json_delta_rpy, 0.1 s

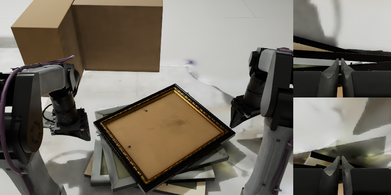R 334 -271 55, -3 3 -100, -93 -36 2, 3. L 258 203 59, -2 -1 -100, 99 17 -2, 4. Camera -241 7 698, 73 1 -68, 3 -100 1

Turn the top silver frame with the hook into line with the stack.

{"right": {"position": {"x": -1.1, "y": 1.4, "z": -0.2}, "rotation": {"roll": -0.1, "pitch": 0.2, "yaw": 0.0}, "grip": 0.02}, "left": {"position": {"x": 0.6, "y": -1.4, "z": 0.2}, "grip": 0.03}}
